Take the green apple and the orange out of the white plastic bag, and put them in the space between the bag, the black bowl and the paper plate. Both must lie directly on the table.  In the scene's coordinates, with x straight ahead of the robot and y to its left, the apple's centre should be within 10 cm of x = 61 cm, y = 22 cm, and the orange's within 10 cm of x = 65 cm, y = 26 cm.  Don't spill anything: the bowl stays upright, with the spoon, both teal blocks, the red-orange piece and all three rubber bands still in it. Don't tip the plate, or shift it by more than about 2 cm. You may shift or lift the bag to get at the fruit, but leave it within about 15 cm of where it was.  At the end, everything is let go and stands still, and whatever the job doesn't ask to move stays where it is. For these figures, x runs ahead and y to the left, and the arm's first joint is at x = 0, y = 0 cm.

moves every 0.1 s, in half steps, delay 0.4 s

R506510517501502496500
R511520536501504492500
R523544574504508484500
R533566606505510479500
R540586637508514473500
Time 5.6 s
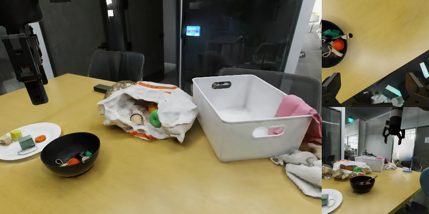C526 R446532333502600503544502410085

R545600658509516467500
R549608671509518465500
R550612677510518463500
R550614681510518463500
R549616683510518463500
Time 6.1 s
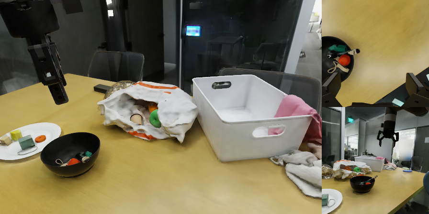C526 R451540347513599505539500408085

R551614684510520463500
R551614684510520461500
R551614684510520461500
R553614684510520461500
R552612682510520463500
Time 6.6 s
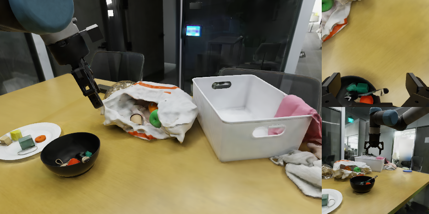C526 R460556375532594508530498405085

R550610679510520463500
R545600660509518467500
R539590643508518471500
R532572614506514477500
R523558588505510482500
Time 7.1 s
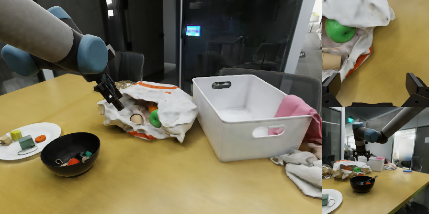C526 R468572402551585508519498402085

R514540557502506488500
R507526533501504494500
R504516517
R501510508
R499508504
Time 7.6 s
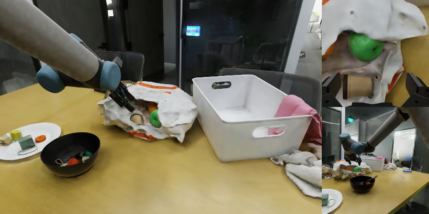C526 R474583421563577507511500401085

R498506502
R498506500
R498504500
hold
hold
